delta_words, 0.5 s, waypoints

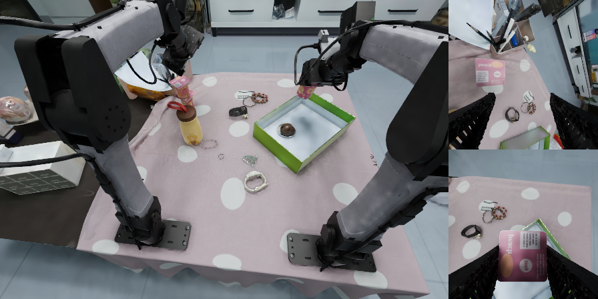R 261 384 525, -12 80 59, 99 9 8, 62. L -134 329 596, 1 75 67, 57 -55 61, 88. Camera 551, -4 82 57, 100 5 0

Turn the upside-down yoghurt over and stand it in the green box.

R right 14 down 13 near 16 tipnear 7 ccw 4 tipright 6 close 5 L left 55 down 44 away 15 tipnear 18 ccw 5 tipleft 31 open 5
